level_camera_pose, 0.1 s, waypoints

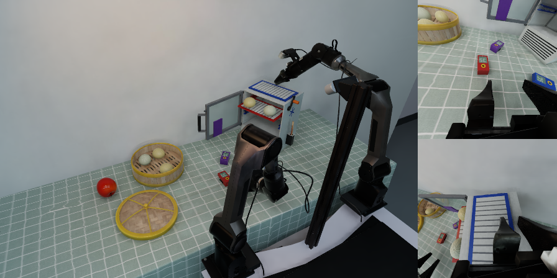R 310 537 1212, -57 71 42, 68 11 73, 31. L 148 779 833, -27 54 79, 89 -16 42, 69. Camera 841, 0 58 82, 100 0 0
R578634553443571542568511573031 L537695458473554579589484542069

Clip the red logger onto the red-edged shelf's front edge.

R578634553443571542568511573032 L530696454463551577589496546070
